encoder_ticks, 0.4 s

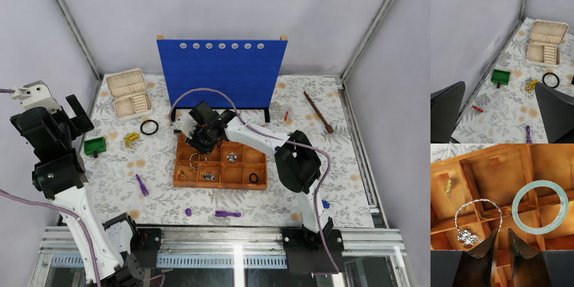R joints 48 122 99 -41 -12 -23, 308 76 84, 14 47 -87, 96 -27 1, 13. L joints 28 49 74 -42 1 0, 235 433 382, 84 46 -29, 47 -88 0, 92. Camera -176 25 981, 50 0 -87, 0 -100 0
2598,3434,3171,1586,1911,1781,13,2362,2608,2890,1569,2058,2049,92

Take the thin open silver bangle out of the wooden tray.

2602,3452,3163,1607,1911,1784,12,2362,2608,2890,1569,2058,2049,92
